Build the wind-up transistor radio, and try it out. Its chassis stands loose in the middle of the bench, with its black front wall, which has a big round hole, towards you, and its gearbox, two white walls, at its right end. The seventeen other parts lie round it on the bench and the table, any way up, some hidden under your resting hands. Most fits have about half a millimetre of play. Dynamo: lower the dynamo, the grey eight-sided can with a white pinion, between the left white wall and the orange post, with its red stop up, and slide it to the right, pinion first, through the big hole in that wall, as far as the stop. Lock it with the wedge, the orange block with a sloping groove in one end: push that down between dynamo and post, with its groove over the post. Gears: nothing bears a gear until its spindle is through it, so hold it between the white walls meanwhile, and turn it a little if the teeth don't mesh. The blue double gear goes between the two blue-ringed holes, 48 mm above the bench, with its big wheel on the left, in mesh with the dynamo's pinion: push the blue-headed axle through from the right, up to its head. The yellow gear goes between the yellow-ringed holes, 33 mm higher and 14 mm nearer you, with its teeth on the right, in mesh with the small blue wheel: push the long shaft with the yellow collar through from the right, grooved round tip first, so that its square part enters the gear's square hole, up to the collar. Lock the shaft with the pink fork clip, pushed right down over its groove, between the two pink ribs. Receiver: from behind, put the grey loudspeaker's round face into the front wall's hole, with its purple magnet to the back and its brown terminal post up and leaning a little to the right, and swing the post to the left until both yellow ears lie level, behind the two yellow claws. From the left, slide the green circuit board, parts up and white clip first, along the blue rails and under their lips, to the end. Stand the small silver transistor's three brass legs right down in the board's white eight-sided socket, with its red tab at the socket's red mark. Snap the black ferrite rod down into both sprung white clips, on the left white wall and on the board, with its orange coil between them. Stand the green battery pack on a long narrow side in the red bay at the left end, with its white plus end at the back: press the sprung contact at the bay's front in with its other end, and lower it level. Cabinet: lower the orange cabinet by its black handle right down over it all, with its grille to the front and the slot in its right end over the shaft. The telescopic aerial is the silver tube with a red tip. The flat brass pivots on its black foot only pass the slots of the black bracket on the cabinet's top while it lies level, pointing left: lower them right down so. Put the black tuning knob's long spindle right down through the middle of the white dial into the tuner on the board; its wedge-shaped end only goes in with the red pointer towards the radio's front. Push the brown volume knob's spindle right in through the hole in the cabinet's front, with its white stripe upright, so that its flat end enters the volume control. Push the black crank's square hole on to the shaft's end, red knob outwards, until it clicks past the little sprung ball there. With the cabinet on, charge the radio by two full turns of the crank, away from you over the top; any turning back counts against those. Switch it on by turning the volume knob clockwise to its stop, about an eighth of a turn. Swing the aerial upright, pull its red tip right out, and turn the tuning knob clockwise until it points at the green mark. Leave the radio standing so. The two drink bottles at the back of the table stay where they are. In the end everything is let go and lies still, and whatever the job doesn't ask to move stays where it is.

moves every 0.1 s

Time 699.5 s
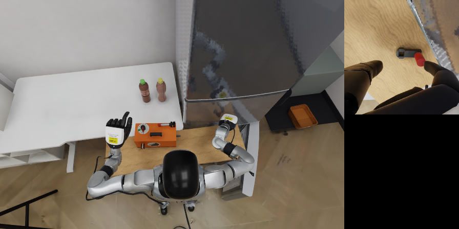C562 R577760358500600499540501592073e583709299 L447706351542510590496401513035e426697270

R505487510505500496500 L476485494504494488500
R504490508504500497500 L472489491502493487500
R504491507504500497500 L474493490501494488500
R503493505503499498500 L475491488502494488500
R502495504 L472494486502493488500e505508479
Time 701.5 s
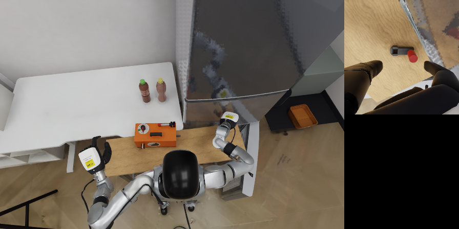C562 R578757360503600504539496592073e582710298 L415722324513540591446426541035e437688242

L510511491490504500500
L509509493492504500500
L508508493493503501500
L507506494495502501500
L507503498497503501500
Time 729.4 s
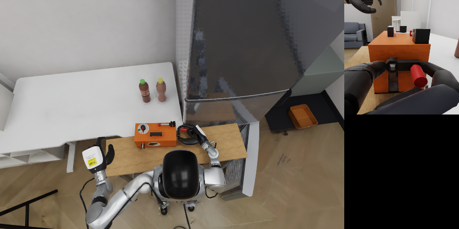C562 R514760351400496506506498600058e557738279 L419725324519550585450431552037e437684242

R491500501
R494500501
R496500501
R497500501
R497500501
R497500501
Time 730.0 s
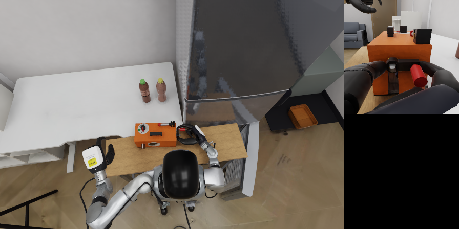C562 R512760351400496505506498600058e556738279 L419725324519550585450431552037e437684242

R497500501
hold
hold
hold
R499499500499500500520
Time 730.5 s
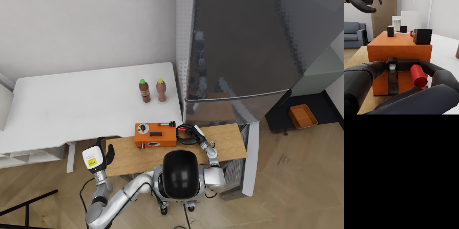C562 R512760351400496505505498600058e556738279 L419725324519550585450431552037e437684242

R500499500499500500520
R500499500500500500516
R500499499500500500506
R505499498
R511499498
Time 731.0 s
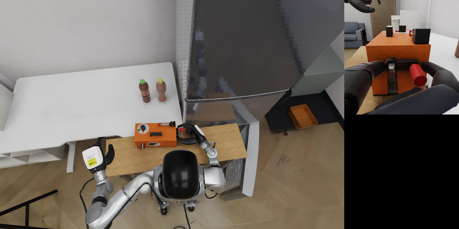C562 R513760352400497506506499600064e557738279 L419725324519550585450431552037e437684242

R516499499
R518500499
R517501498
R517501498
R519499499501500499500
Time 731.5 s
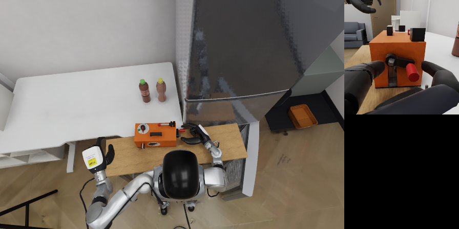C562 R518760352400497506506499600064e559737280 L419725324519550585450431552037e437684242

R521497499501501497500
R517495499502501497500
R512493499502501497500
R508493499502501497500
R508493499501501497500
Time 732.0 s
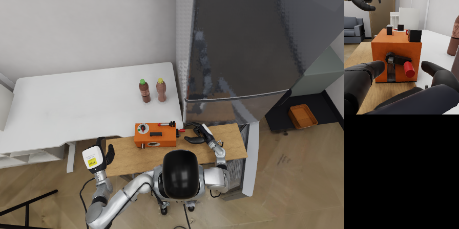C562 R524758353400500507507496600064e562736279 L419725324519550585450431552037e437684242

R507494499501501496500
R506495499501501496500
R506495499501501496500
R506494500501501496500
R506493500502502495500
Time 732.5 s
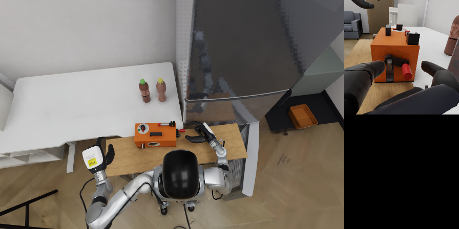C562 R525755353401505509509493599064e563735276 L419725324519550585450431552037e437684242

R505491501502502495500
R505489502503502493500
R505488503503503491500
R504488503505504488500
R503488504505504487500
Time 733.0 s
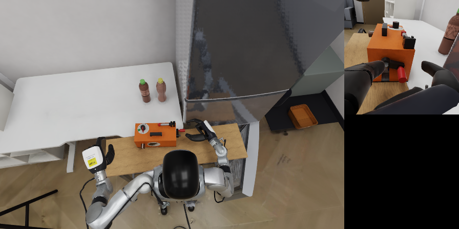C562 R525750355402516514512486598064e565734273 L419725324519550585450431552037e437684242

R502493505506504485500
R501499506506505484500
R499507504505504487500
R497511501503502490500
R497512500502501493500
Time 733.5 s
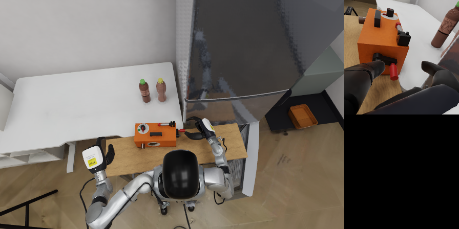C562 R524750357407530521514476596064e565734272 L419725324519550585450431552037e437684242

R498512499501501494500
R498512499501501495500
R498511499501501495500
R497510497500499497500
R497507496
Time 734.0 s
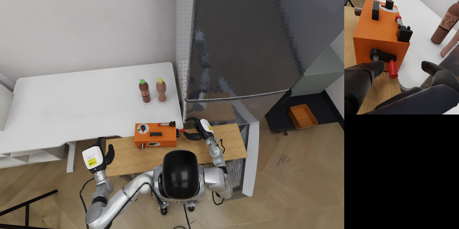C562 R523753358409535524514472595065e563735272 L419725324519550585450431552037e437684242

R498506496
R500503497
R500503497
R501503497
R501503497
R501502498
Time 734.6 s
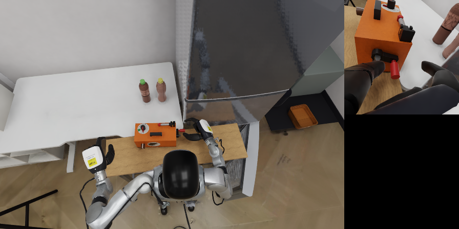C562 R522753357409535523513472595065e563735272 L419725324519550585450431552037e437684242

R502502498
R502502499
hold
hold
hold
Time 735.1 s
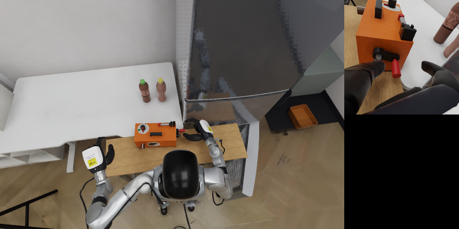C562 R522754357409535523513473595065e563735271 L419725324519550585450431552038e437684242

R501500499500500500465
R502500499502500500465
R501503499502500500484
R500505500
R499508500502500500500
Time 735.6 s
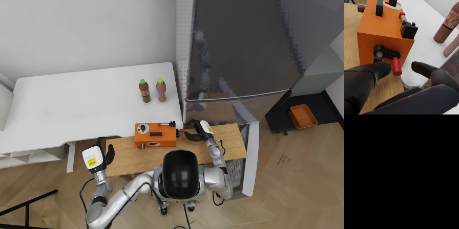C562 R523755356410536523513471595033e563735271 L419725324519550585450431552038e437684242

R497505500
R496502500
R497499500
R497498501
R497498501
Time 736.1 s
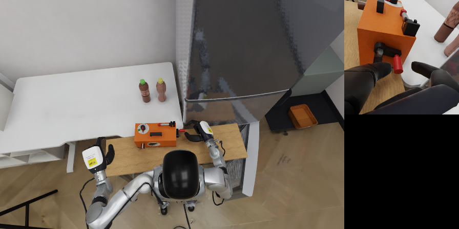C562 R523757356409536523513470595033e563735272 L419725324519550585450431552038e437684242

R497498501
R498499500
hold
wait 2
R497504501
R495509501
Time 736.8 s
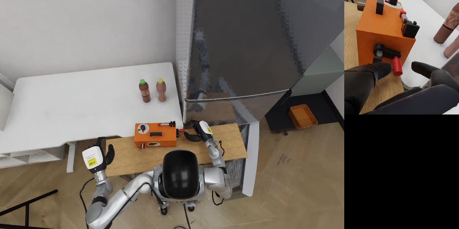C562 R522757357409535524513470594033e563735272 L419725324519550585450431552038e437684242

R494511501
R495511500
R495509500
R495508500
R496507500
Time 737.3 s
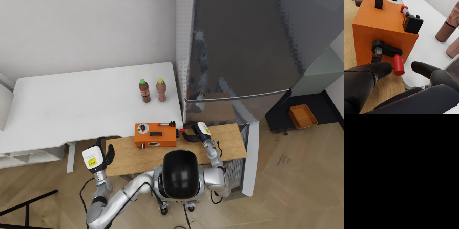C562 R520760357409535524513470594033e561736273 L419725324519550585450431552038e437684242

R497507500
R497508500
R497506499
R498504499
R499502499
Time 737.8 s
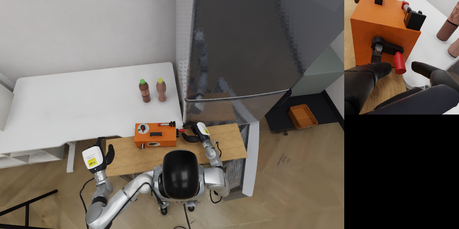C562 R519762357409535524513470594033e561736274 L419725324519550585450431552038e437684242

hold
hold
hold
R499500500500500500466
R499500500500500500466
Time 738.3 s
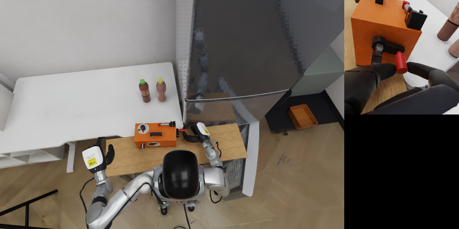C562 R519763357409535523513470595015e561736274 L419725324519550585450431552038e437684242

R499500500500500500490
R500500500500500500490
R500500500500500500490
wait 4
R500504499
R500508498
R500514492
R499519487
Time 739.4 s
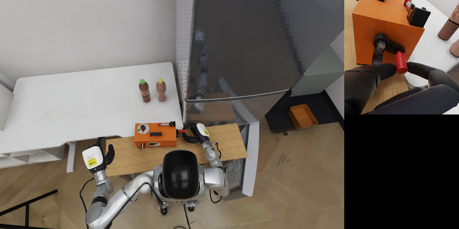C562 R519765356409535524513469594015e560736274 L419725324519550585450431552038e437684242

R499520479498500500490
R499518474
R498511470
R498504470
R498496471
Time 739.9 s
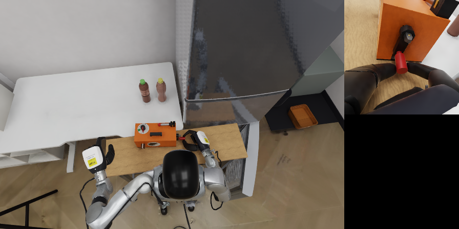C562 R519770345409535524514471595015e560735267 L419725324519550585450431552038e437684242

R498490472
R498484477
R498481481499499499490
R498477488
R498474492
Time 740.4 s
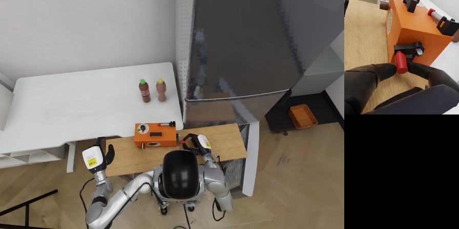C562 R519763338410535525514470594015e561732258 L419725324519550585450431552038e437684242

R499474500
R499473506
R499477513
R499479518
R500485523
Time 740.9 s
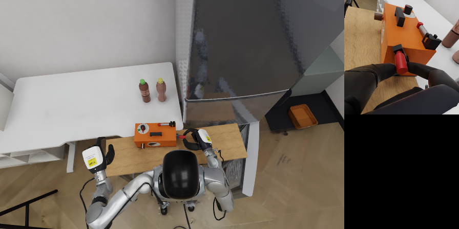C562 R519752344410535524513470595015e562732259 L419725324519550585450431552038e437684242

R500492524
R500499525500499500490
R500505524
R501511523
R501516520
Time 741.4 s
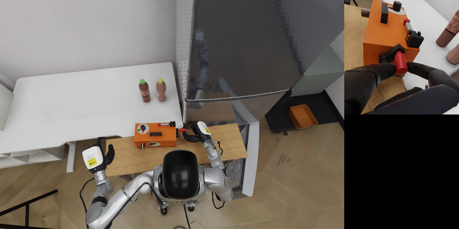C562 R519753354410536522512470595015e563735269 L419725324519550585450431552038e437684242

R501521515
R501524510
R501526503
R501528497
R500527490
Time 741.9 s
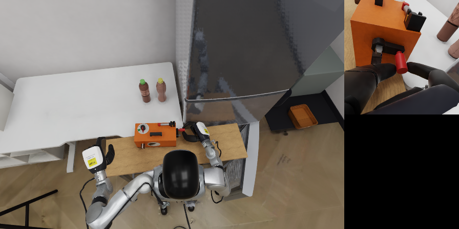C562 R519763357409535523513470595015e562736274 L419725324519550585450431552038e437684242

R500526484
R500521477
R499518472
R499510470498500500490
R499503469
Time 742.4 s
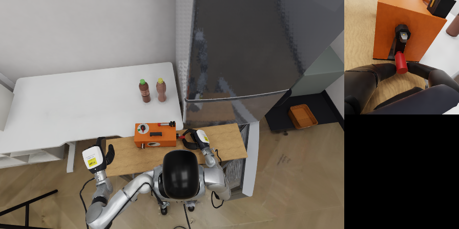C562 R519770347409535524514471595015e561735269 L419725324519550585450431552038e437684242

R498495471
R498490474
R499484479
R499480482
R499477488
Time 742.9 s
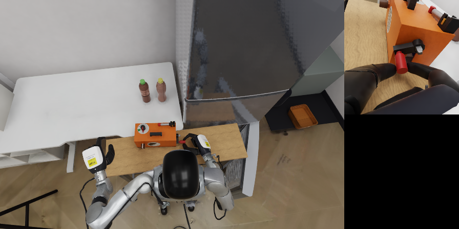C562 R519763339410535524514470594015e562732259 L419725324519550585450431552038e437684242

R499475494
R499475501
R499475507
R500478514
R500480519
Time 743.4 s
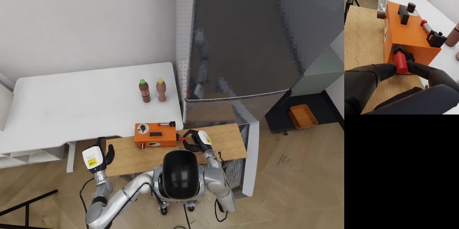C562 R519754342410536524513471595015e563731258 L419725324519550585450431552038e437684242

R500486524
R501493525
R501501525500500500490
R501506524
R501513522
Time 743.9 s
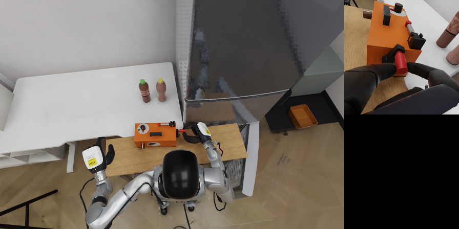C562 R519752353410536523512470595015e564734268 L419725324519550585450431552038e437684242

R501517520
R501522514
R501525509
R501526502
R501528496
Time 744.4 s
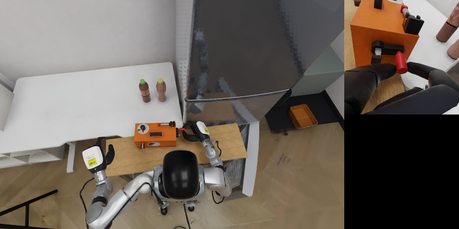C562 R519761358409535523513470595015e562736274 L419725324519550585450431552038e437684242

R501525489
R500522485
R500517486
R499512486
R499509486
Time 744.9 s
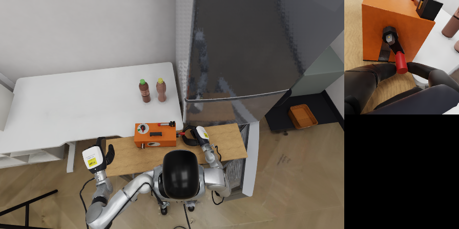C562 R519768353410535524513470594015e562736273 L419725324519550585450431552038e437684242

R499506487
R499505488
R499505488
R499504489499499500490
R499502493
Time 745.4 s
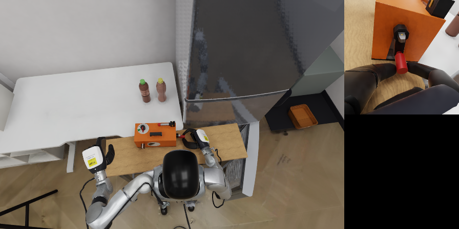C562 R519770349410535524513470594015e562736271 L419725324519550585450431552038e437684242

R499500497
R500500498
R500500498
R500500498
R500500498
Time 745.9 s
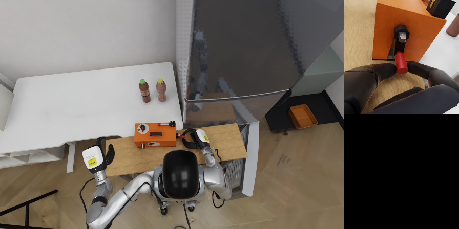C562 R519770349410536524513470595015e562735271 L419725324519550585450431552038e437684242

R500500498
R500500498
hold
hold
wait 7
R500500500501500500535 L500497500500501501505
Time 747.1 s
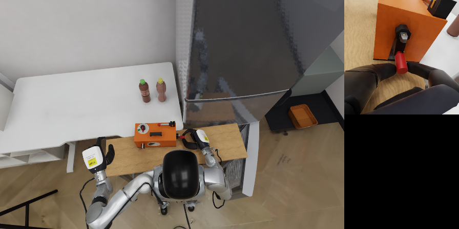C562 R519770349410536523513471595016e562735270 L419725324519550585450431552038e437684242

R501500500501500500535 L500495501501503503505
R501500500501500500521 L503491505501507506500
R502502500500501500506 L505489509501511509500
R506502501500501500505 L510490515502515512500
R510501501500500500505 L514493518503517514500
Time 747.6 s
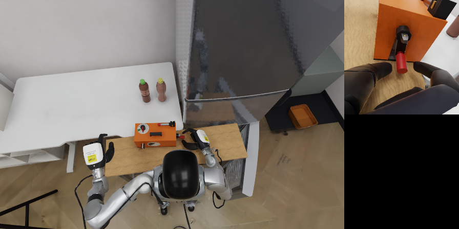C562 R519770348409535523513470595037e562735270 L420722326524552582462427557038e435683245

R513500501 L518498519503517515500
R514499502 L519501517503517515500
R513499501 L520505516503516515500
R513500501 L521506515504516516500
R514499502500501500500 L522508512504516516500
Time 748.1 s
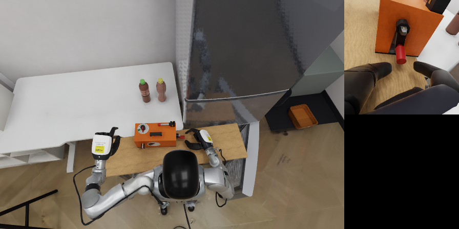C562 R524770348409536522512470595037e565734272 L431723336536554576500418558038e430687254

R514499502 L522510510504516516500
R517499502500503500500 L521511507503516516500e495511514
R520498502501504499500 L520512506503516517500e496512512
R529492501502508498500 L518512503503515516500
R538487500503512496500 L516514501502513515500
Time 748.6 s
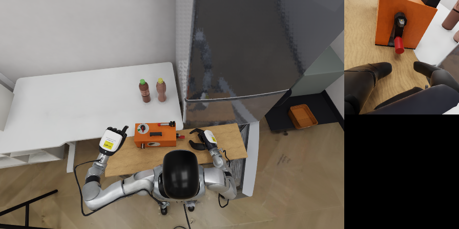C562 R532770348411538527516470594037e567732270 L440727339540559570533420549038e427691260

R537484502504512496500 L513511500502511511500
R536477505505512495500 L510508500503510510500
R537474504506513494500 L510507499503510510500e499508505
R540471503506514494500 L510508499503510511500e500508503
R529477504505510495500 L507505500502507508500
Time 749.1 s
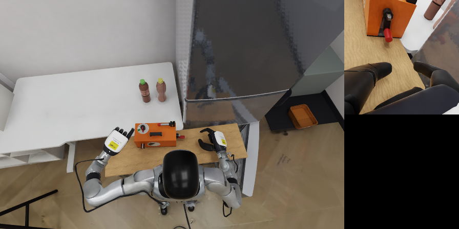C562 R546762347420542543528463588037e570728261 L444731339541563566552425540038e427694263

R529476504504509495500 L506504500502507508500
R532475503504510494500 L507505498502508508500
R539470502505512492500 L509505498504510510500
R529476503505509494500 L505503499503507507500e500505502
R529475502505508493500 L504504498503507508500e500506501
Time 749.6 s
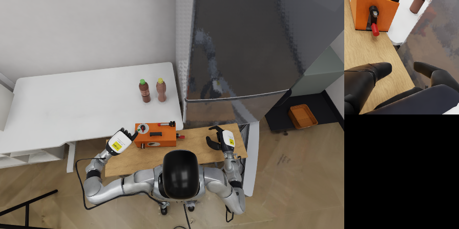C562 R556753348429545554535456583037e571724255 L447734338541567562565431531038e426695265

R532473501504508492500 L505504498503508509500
R539469500505510491500 L507505498504510511500
R530475501504508493500 L505502499503507507500
R530475501504508493500 L504504498503507507500
R533473500505508491500 L504504497503507508500
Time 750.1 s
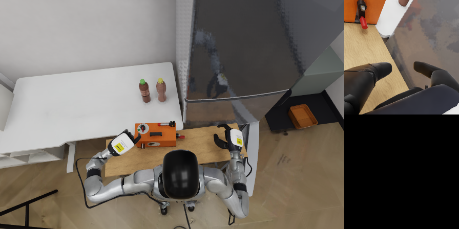C562 R566743347439549563538449577037e573720252 L449737336540570559576439521038e426696266

R539468500505509489500 L504506496504509511500
R530475500504507491500 L503503497503507508500
R531473500504507491500 L505503496503508508500
R533472499505508490500 L505504496503509509500e500502502
R537469498505508488500 L506506495504511511500e500502503
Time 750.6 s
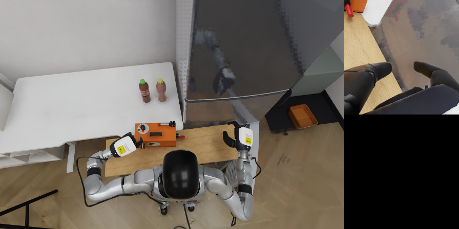C562 R577733347451551570537440570037e574716250 L450741333536575556586450510038e426696267

R536470498506508486500 L506508494504513513500
R534472498506508484500 L506509493504513514500
R526479498505507487500 L505507495504510511500
R512487500503503493500 L505508496504510511500
R501494501502500498500 L504509496503511512500
